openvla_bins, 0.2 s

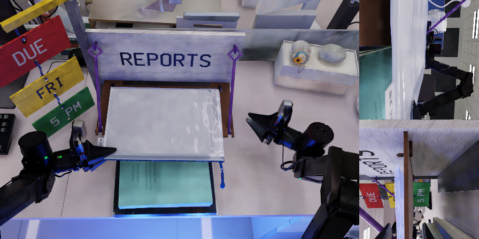R 210 -2 895, -85 -46 27, 0 50 86, 27. L -179 86 806, 95 -18 24, 12 -50 -86, 7. Camera 899, 3 -50 -87

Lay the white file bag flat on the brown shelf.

128 128 128 128 128 128 82 128 125 135 128 128 128 0
